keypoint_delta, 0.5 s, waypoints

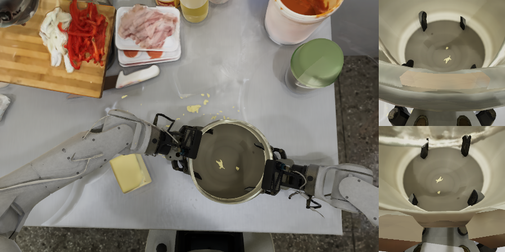R 103 797 -3, -88 42 20, 23 0 97, 117. L -9 796 27, 88 43 -20, -23 1 -97, 117. Camera 855, -7 99 13, 100 7 0

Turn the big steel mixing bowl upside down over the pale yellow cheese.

R491503503501500505499500496 L511503497500499504499500495
